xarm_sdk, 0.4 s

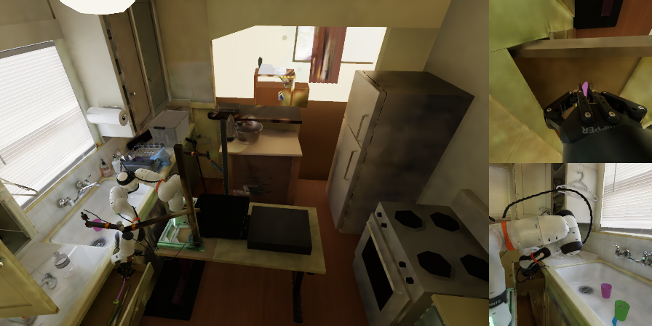R 208 492 -129, 16 31 -94, -99 3 -16, 8. Camera -690 1269 1427, 10 -81 -57, -99 -13 0
arm.set_servo_cartesian([207.6, 491.8, -128.7, -170.6, 18.0, -88.6])
arm.set_gripper_position(84)

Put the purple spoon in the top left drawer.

arm.set_servo_cartesian([191.3, 505.8, -152.7, -171.2, 19.3, -87.4])
arm.set_gripper_position(4)
